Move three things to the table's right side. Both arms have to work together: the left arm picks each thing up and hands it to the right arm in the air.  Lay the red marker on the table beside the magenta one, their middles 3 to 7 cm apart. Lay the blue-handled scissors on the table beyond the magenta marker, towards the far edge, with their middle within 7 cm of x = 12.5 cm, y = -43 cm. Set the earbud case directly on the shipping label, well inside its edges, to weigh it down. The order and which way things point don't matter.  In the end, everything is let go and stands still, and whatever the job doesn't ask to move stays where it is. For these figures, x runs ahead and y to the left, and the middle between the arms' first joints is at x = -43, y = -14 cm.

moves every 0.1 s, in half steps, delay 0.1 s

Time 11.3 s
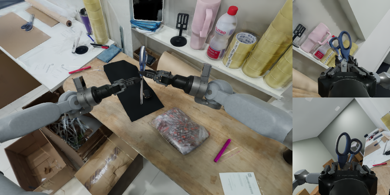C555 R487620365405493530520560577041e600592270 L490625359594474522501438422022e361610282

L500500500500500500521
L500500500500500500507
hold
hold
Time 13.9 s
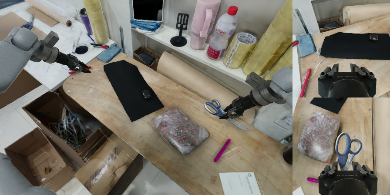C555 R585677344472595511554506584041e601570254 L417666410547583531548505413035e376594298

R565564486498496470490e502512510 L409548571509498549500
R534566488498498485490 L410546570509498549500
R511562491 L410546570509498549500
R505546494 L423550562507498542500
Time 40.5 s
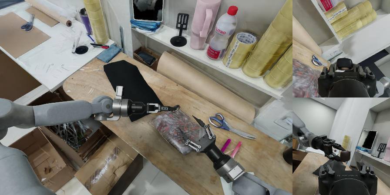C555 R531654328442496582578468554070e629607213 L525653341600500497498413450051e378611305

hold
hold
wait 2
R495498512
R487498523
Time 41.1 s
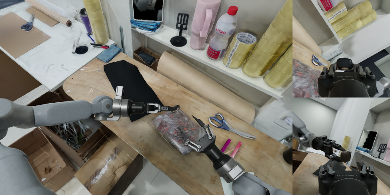C555 R531653329443496582578468553070e629608215 L525653341600500497498413450051e378611305

R473496543501502499500
R464494556
R462494549
R470498541e489510553
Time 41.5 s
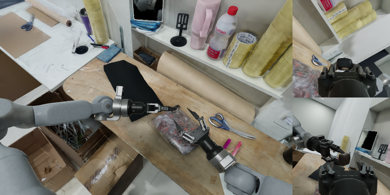C555 R525652338443495582579467552070e627607226 L525653341600500497498413450052e378611305

R481500526e494516530
R488500516
R493500507501500501460
R497500503500500500460
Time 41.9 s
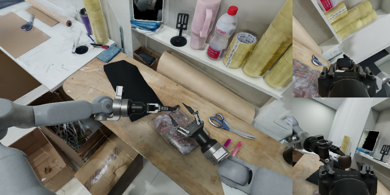C555 R523652342444495582579467552060e626608232 L525653341600500497498413450052e378611305

R499502499499500501460
R500500500499500501460
R500500500500500500460
R500498500500500500460
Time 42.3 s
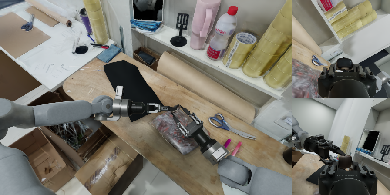C555 R523652342443495582579467553041e626608232 L525653341600500497499413450052e378611305

L500500500500500500524
L500500500500500500524
L499500501500500500521
L499500501500500500508
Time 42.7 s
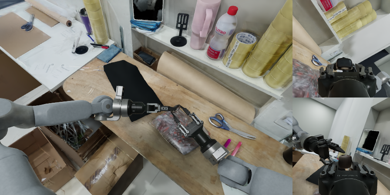C555 R523652342443496582579467552041e626608232 L525652341600500497498413450072e378611305

hold
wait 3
R507500493 L489500500
R511502485 L479500499
R526508469497498492490 L455500502
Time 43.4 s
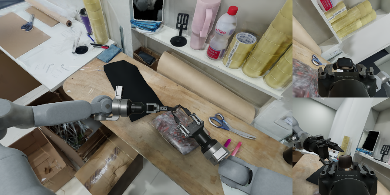C555 R524652341443495582579467552041e627607227 L523652341600500497498414450073e376611303

R534512455494494483490 L436502501
R548514452492492473490 L428502504
R551518452490490464490 L428500504
R556516454490490458490 L446500505
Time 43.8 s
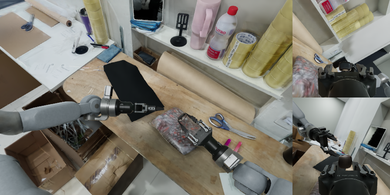C555 R532657331438513578567456560041e628606211 L509652341600500496498413450073e370611296

R556514454489488457490 L468502505
R555512456489488457490 L486502500
R555510458490488458490 L493502502
R554512457490488458490
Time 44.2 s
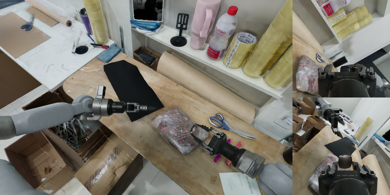C555 R543662320439541568543445571041e628609192 L505652341600500496498413450073e367612293

R554512457489488457490
R551512457489486457490
R551512457489486457490
R552514456489486457490
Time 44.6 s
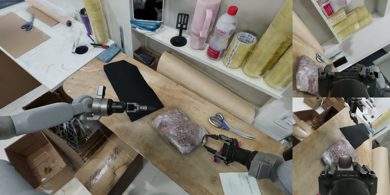C555 R554667310451566557516443580041e626613186 L505652341600500497498413450073e367612292

R549514456489486457490
R549516456489486457490
R548516454489486457490
R548518454487486455490
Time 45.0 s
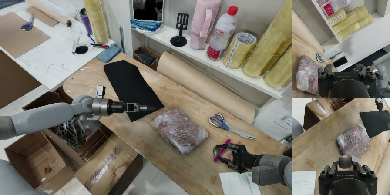C555 R566671300470584546490450586041e626611186 L505652341600500497498413450073e367612292

R548518454487484455490
R548518454487484455490
R548520452487484455490
R546522450486484457490
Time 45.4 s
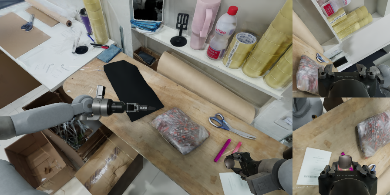C555 R577674291496593535466465588041e627607189 L505652341600500497498413450073e367612292

R546524450486484457490
R546524450486484457490
R543524448486484457490
R535534456487488464490
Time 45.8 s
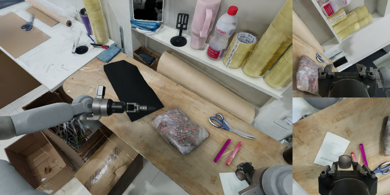C555 R588678281524593528450487585041e626601193 L505652341600500497498413450073e367612292

R526546464488490472490e493442534
R515556473490494485490e491442536
R511558483494496492490
R504546490
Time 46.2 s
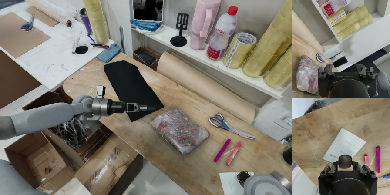C555 R592688278535590526445498583041e626593198 L505652341600500497498413450073e367612292

R498536487e494470527
R500518494e492472517
R504504496
hold
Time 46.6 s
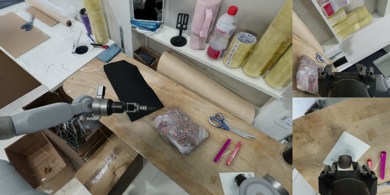C555 R592692276535590524444499583041e625589202 L505652341600500497498413450073e367612292

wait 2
R500510500
R500518500497502500490
R503528497
R503528500e494478533
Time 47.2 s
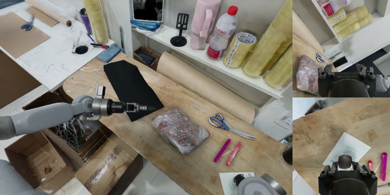C555 R592695277535591523445500583041e625588205 L505652341600500497498413450073e367612292

R501522499e492478526
R504514496
R503508497500502500522
R501504496500502500522
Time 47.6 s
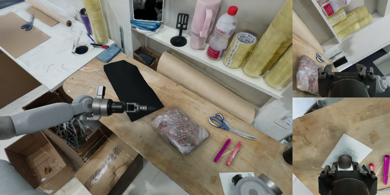C555 R592697277535591523445500584042e624586208 L505652341600500497498413450073e367612292

R500504497500500500519
R500504497500500500506
R498504496
R498504496
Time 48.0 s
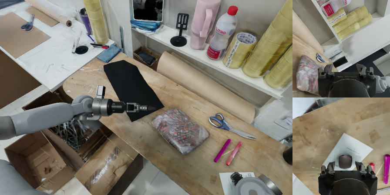C555 R592698276536590524446500584062e624586208 L505652341600500497498413450073e367612292

hold
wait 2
R499492499
R497482500
R496462499
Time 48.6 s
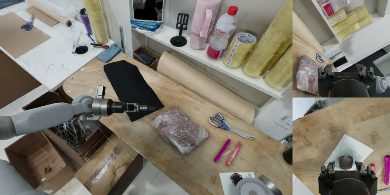C555 R592697275535591523446500584062e624585206 L505652341600500497498413450073e367612292

R496444502e488472472
R493428504e482462464
R499418504
R500426506
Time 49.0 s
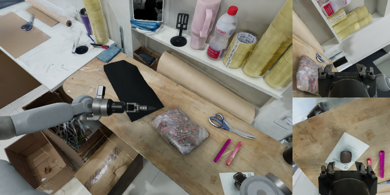C555 R591685274535591521446501584062e621580200 L505652341600500497498413450073e367612292

R499434510e476460470
R500454508e471448481
R509464508
R506484503
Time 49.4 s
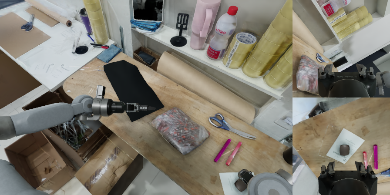C555 R590675275535591523445500584062e618575195 L505652341600500497498413450073e367612292

R503492503e493486499
R503496503e493486502
R504496501
R501496501
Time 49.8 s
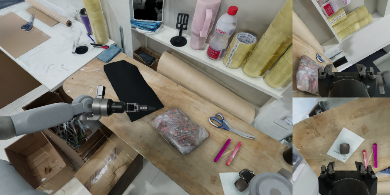C555 R590675275535591523446500584062e617573194 L505652341600500497498413450073e367612292

R501496501
hold
hold
hold
hold
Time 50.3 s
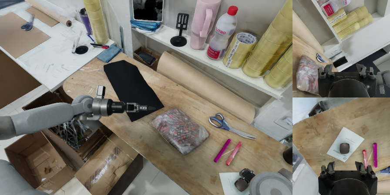C555 R590674275535591523446500584062e616573194 L505652341600500497498413450073e367612292

hold
hold
hold
hold
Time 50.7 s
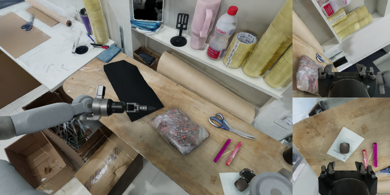C555 R590674275535591523446500584062e616573194 L505652341600500497498413450073e367612292

hold
hold
hold
hold
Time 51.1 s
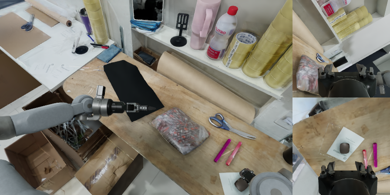C555 R590674275535591523446500584062e616573194 L505652341600500497498413450073e367612292

hold
hold
hold
hold
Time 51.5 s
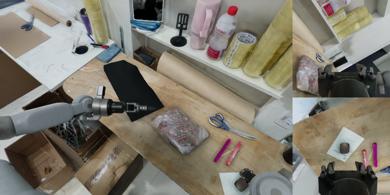C555 R590674275535591523446500584062e616573194 L505652341600500497498413450073e367612292

done
